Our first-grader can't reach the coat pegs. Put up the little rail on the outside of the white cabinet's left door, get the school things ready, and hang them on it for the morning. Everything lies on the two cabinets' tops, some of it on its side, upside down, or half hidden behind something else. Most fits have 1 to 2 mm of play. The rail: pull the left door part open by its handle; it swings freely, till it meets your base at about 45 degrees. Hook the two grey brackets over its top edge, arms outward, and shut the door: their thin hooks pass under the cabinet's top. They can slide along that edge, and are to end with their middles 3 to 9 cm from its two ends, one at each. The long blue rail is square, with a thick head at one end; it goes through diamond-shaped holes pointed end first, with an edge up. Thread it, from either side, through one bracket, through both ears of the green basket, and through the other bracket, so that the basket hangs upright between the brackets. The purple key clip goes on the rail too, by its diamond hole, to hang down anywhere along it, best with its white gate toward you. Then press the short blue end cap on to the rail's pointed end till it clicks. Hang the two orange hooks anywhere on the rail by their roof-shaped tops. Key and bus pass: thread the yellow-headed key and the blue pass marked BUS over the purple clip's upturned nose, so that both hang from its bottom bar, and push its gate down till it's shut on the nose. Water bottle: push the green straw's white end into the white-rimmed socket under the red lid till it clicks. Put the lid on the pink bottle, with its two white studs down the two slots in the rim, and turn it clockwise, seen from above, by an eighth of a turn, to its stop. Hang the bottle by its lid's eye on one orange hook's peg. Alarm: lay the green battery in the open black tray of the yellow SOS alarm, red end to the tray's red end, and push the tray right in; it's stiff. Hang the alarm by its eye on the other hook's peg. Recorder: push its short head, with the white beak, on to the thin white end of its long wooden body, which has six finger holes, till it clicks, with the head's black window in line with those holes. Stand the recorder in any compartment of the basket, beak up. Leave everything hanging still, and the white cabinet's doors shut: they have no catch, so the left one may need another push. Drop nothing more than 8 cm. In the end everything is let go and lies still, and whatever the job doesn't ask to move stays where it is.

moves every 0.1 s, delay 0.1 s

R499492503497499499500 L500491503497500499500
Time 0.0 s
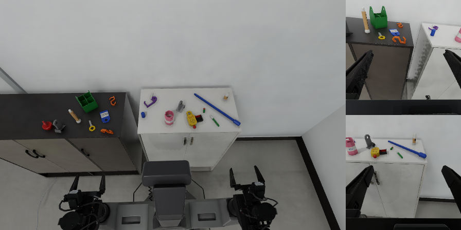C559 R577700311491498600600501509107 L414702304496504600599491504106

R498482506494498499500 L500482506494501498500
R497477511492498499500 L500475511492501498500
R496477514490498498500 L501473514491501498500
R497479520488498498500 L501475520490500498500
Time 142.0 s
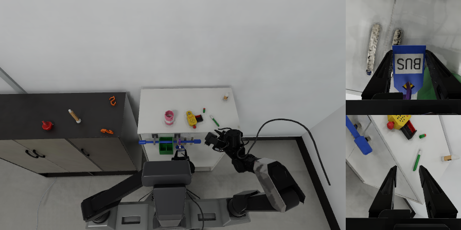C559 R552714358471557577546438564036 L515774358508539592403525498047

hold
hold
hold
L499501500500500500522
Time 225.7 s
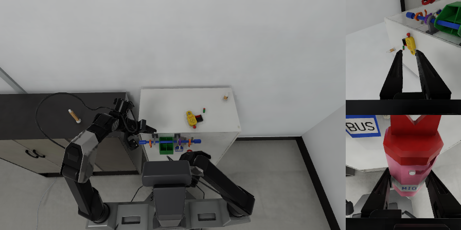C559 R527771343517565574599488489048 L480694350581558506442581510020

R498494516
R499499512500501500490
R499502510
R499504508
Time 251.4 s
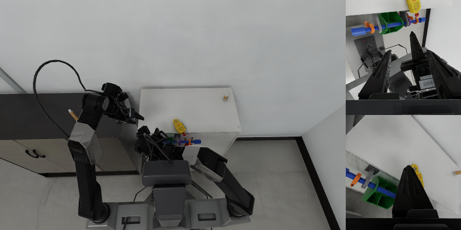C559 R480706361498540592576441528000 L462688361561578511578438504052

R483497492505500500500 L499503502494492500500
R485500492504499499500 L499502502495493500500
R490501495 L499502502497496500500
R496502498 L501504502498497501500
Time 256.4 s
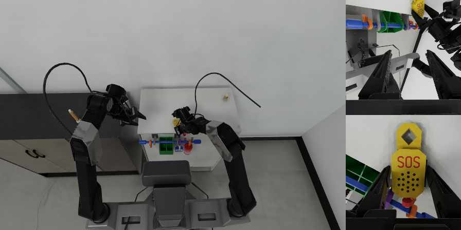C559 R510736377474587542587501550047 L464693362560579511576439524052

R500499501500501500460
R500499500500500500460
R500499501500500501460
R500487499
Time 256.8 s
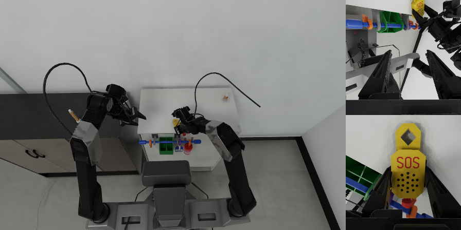C559 R511736377474587541586502550047 L464693362560579511576439524052

R501476497
R501466498
R500463499
R499475500
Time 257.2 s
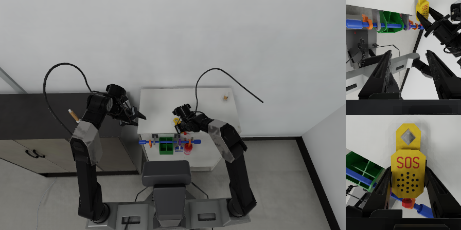C559 R512727377474587541587502550047 L464693362560579511576439524052

R499488501
R499497500
hold
hold
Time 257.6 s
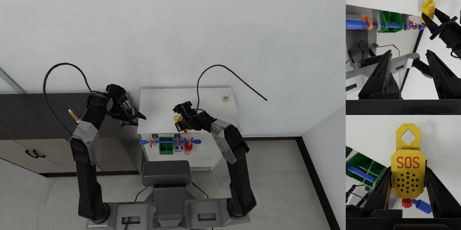C559 R511725377474587542587502550047 L464693362560579511576439524052

R493492493503496495490 L506502499495495497500
R486485487506492489490 L511505499489491493500
R479481482507489487490 L514506499487491492500
R478481482507489488490 L513506500487491493500
R480482482507489488490 L514506500487491493500
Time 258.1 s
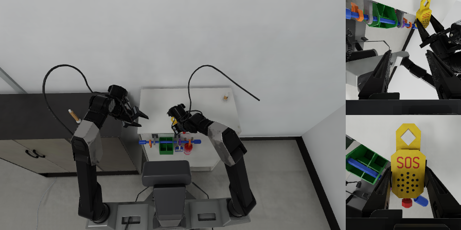C559 R507720371484587547580483558047 L469694363567574508564437544052

R480482482507490488490 L514507499486492493500
R480482482507490488490 L514507499486492493500
R479483483507489488490 L513507500485492493500
R482486484506490489490 L515511500490495495500
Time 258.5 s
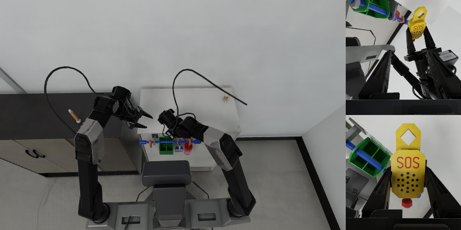C559 R501712364493583556565462565047 L475696363574567503550442565052

R484489486505492491490 L515514500495498498500
R487491489504494493490 L515513498497499499500
R491495493502496496490 L510508498
R493496494502496496490 L504503499
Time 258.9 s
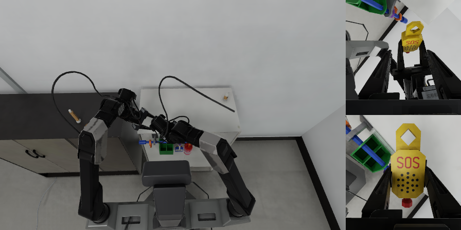C559 R497709361495580559558454567047 L479700363575566502548444568052

R495496495503496495490
R493495494503496496490
R493495494502497497490
R494495495502497496490
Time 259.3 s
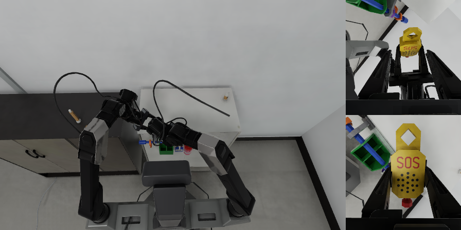C559 R495707359498578562552448568047 L480701363575566501548444568052

R494496495503497496490
R494497495502497497490
R496499496
R498499499
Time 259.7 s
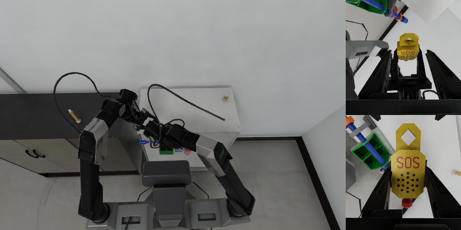C559 R494706357498577564549445568047 L480700363575566502548444568052

hold
hold
L506505500
L511510500
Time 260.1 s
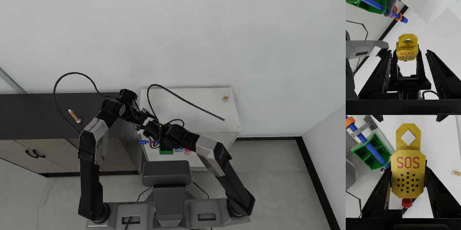C559 R494706358498577564548445568047 L481701363576565502547443567052

L514512498
L511512498
L507508499
L505507499
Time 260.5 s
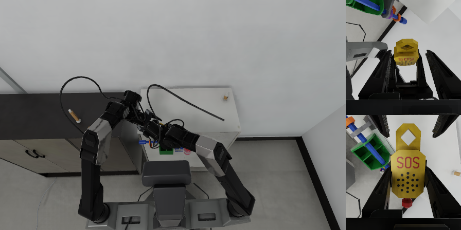C559 R494706357498577564548445568047 L484704363576565502547443567052

L506507499
L506508499
L506508499
L506508499
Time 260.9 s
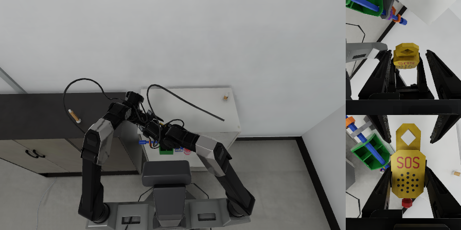C559 R494706357498577564548445568047 L486705363576565502547443567052

L505506499
L503504499500500501460
L501503499500499501460
L501502499499500501461
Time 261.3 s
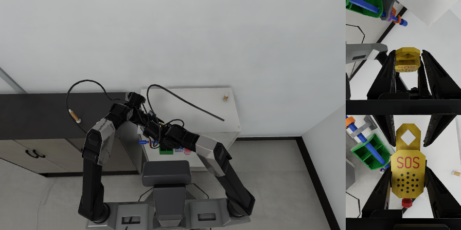C559 R494706358499576564548444567047 L487707363575566502547444568032

L500502499500500501469
L501501500500500500469
L501501500500500500469
hold
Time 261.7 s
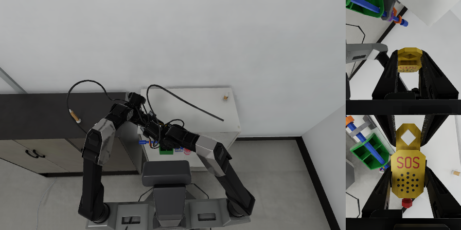C559 R494706358499577564548444568047 L487707363575566502547444568032

hold
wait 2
R500500500500500500514
R500500500500500500514
R500500500500500500512
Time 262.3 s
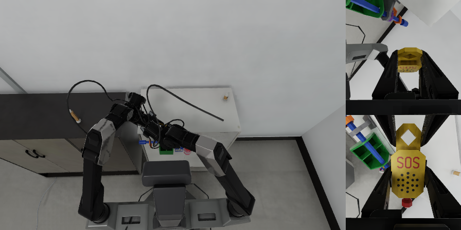C559 R494706357499577564548444568059 L488707363575566502548444567032

hold
L498499499
hold
hold
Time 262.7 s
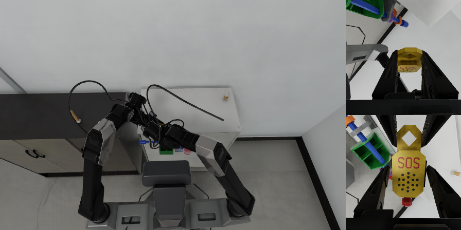C559 R494706357499577564548444568059 L488707363575566502548444568032

R500489491
R500478482
R501475481500500501500 L497509495506501505490
R504478485499500502500 L493518490511502511490
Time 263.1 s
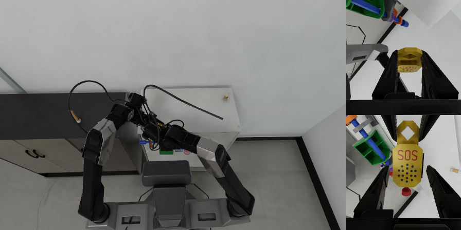C559 R494700352499577563548445568059 L487709363573568504549444567032

R516490500495502503500 L492522486513503513490
R525500513492503504500 L493522486513504513490
R534505522492506504500 L493523487512504513490
R536505523493507505500 L493523486512504513490
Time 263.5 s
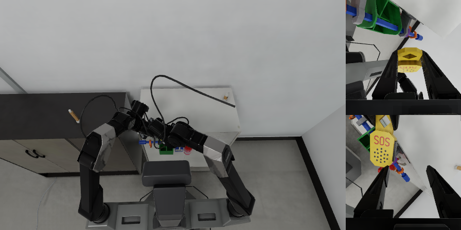C559 R503700356497584554553455572059 L483719358557581515564445553032

R535505521494506506495 L493523486513505513490
R535504521494506506495 L492522486512505513490
R535504521495506507495 L492522487512505513490
R534504521495506507500 L492523487512506513490
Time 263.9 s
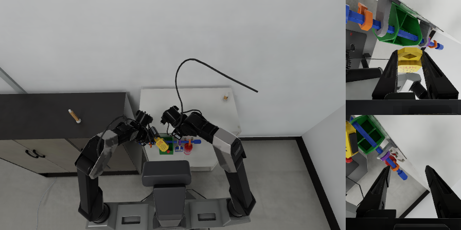C559 R514703363492588547560467573054 L479729354541587527578451540032

R535505520495507507500 L493523486511506513490
R535505521496507507500 L493523486511506513490
R535506521497506507500 L493523487511507514490
R535506521498506507500 L492524487510507514490
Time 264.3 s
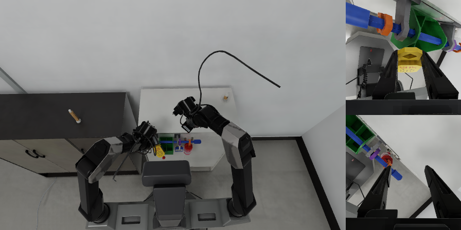C559 R523705370487590542567477571054 L477737350528589536588461528032

R535506521498506508495 L492524487510507514490
R535506520498506508495 L492525487510507515490
R535507520499506508495 L493525487509507515490
R535508520499506507500 L493524487509507515490
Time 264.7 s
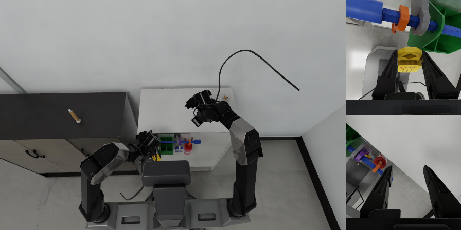C559 R534708378479589540573487567049 L473745346514588546596477515032

R535508520499505507500 L492524489508507515490
R534508521500505508500 L492524490508507516490
R535510521501505508500 L494522502507506512490
R535511520501504507500 L497520513505505509490
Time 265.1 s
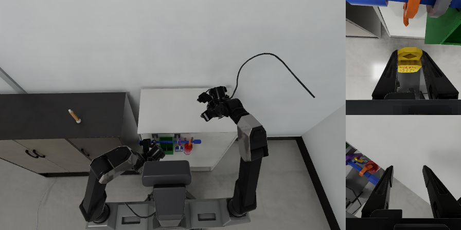C559 R546710387469585542577496564047 L471754344501583555600497503032

R535510519501504507500 L497511513503501504490
R534510520502504507500 L498505506
R535510520503503507500 L500499503
R535510520503502507500 L501499502
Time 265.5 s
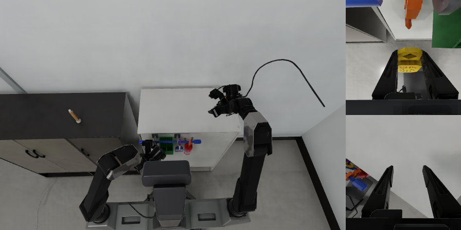C559 R557712395461580546578502562047 L470757345499583556600500502032

R535511520504502507500 L500499502
R535511521505502507500 L500499502
R535511520505502506500
R535511519505502506500
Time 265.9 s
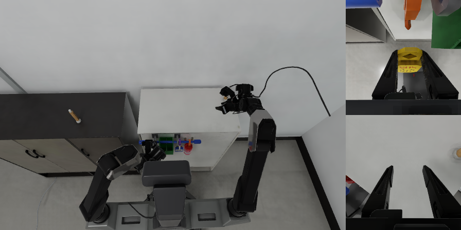C559 R568715403453572551578506562047 L470757346499583556600499503032

R534510520507501506500
R535511520507500505500
R535512520508500505500
R534512519508499505500
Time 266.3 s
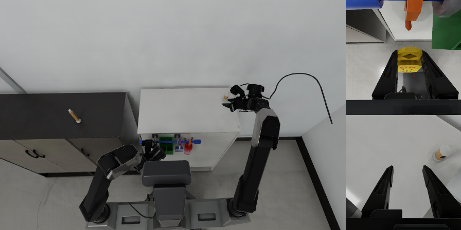C559 R579717411447562558576505565047 L470757346499583556600499503032

R523511511504500503500
R521510511504500502500
R518507511506499502500
R519506512506499502500
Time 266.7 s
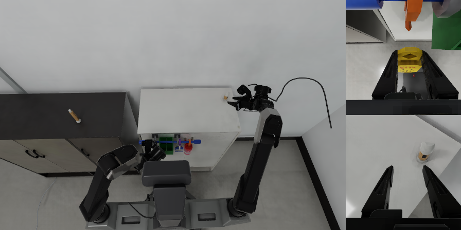C559 R585718415444556561575503566047 L470757346499583556600499503032

R516507508503500501500
R509508508502500501500
R503507508
R502507508502500500500
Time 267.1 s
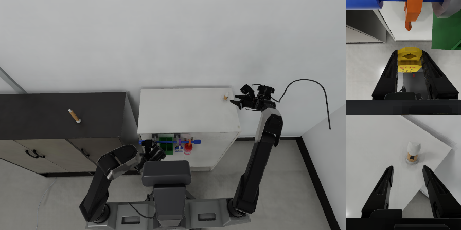C559 R588721419442552563574501567047 L470757346499583556600499503032

R501507508
R500506507501500501500
R500506507501499501500
R499506507
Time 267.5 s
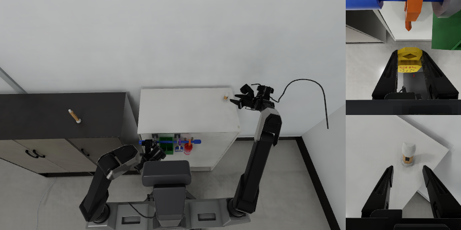C559 R589722421442551564574500567047 L470757346499583556600499503032

R499505504
R499504502
hold
hold
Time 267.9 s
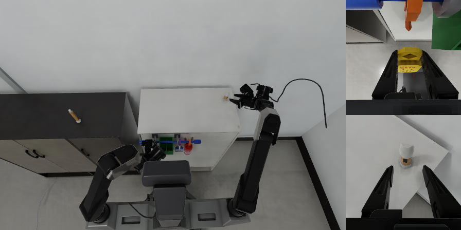C559 R589723423442550564574500567047 L470757346499583556600499503032

hold
hold
L500496506
L499492513
L499492515499499500490
